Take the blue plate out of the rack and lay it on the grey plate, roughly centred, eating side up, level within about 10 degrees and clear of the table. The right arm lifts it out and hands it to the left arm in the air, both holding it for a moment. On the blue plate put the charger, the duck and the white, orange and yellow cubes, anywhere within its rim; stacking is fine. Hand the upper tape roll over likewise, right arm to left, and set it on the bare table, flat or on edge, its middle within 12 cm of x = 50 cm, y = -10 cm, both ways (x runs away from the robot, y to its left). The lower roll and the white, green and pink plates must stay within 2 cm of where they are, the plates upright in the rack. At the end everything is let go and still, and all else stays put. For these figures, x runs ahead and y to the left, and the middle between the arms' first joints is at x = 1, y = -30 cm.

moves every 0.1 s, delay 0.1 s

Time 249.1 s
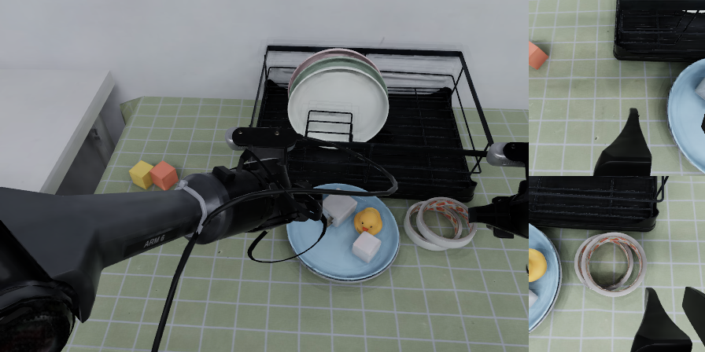C549 R587627342503587550600500493030 L499624351502580560600503493061

L443514505500478500500
L444515508500477500500
L445517510500477500500
L446519515500476500500
L448521519499475501500
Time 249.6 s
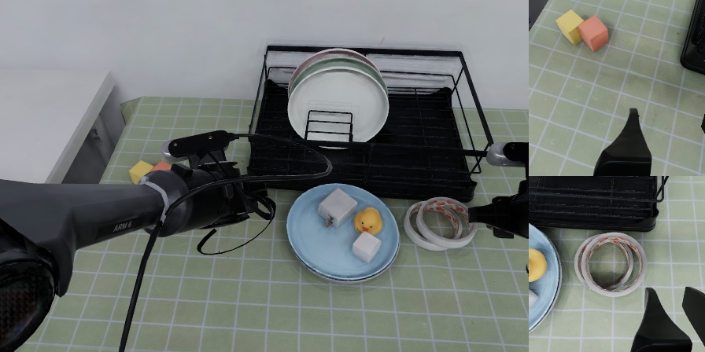C549 R587627342503587550600500493030 L478630355486580559597499524061

L454518527499473501500
L460513533499472501500
L467509537499472500500
L472508538498473499500
L479506533498477499500
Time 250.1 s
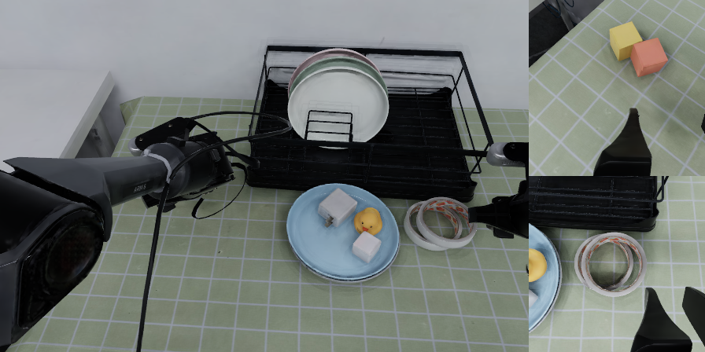C549 R587627342503587550600500493030 L462636369467579551582497557061

L484504527497480500500
L489503516497486501500
L492503508497491501500
L495503500497495501500
L497503497497497501500
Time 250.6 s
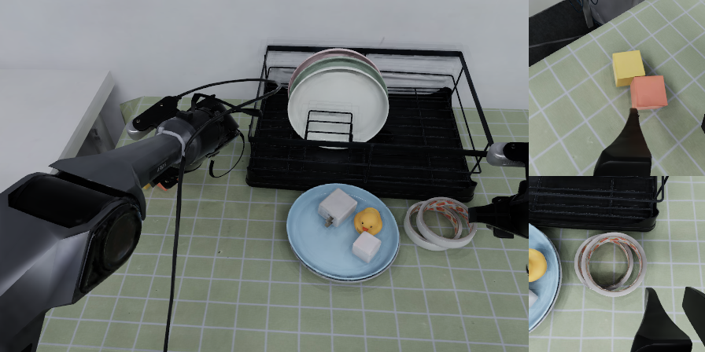C549 R587627342503587550600500493030 L458637380458580543568496573061

L497502495497498501500
L497502495497499501500
L497502495
L497502496
L498501497
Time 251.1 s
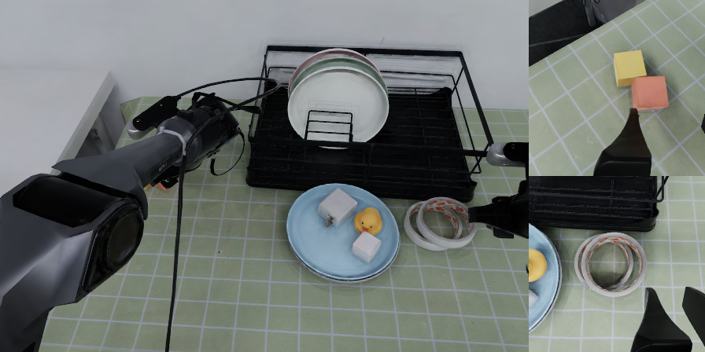C549 R587627342503587550600500493030 L458637380457580542567497574061

L499501498
hold
hold
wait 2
L497505502500499500500
L494510504
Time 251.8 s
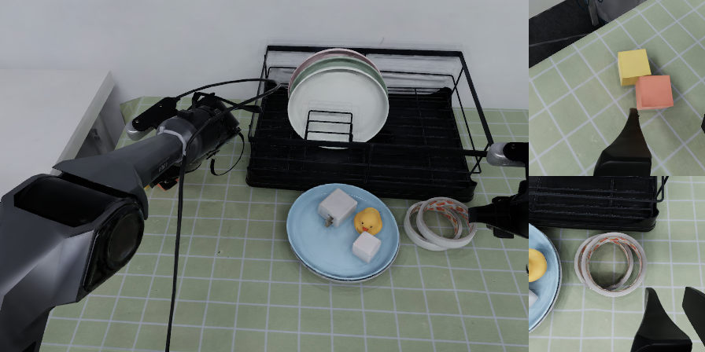C549 R587627342503587550600500493030 L457638380456581540567499575061

L488518508500497500500
L483525512500496501500
L484523512501497501500
L487519510
L493509508
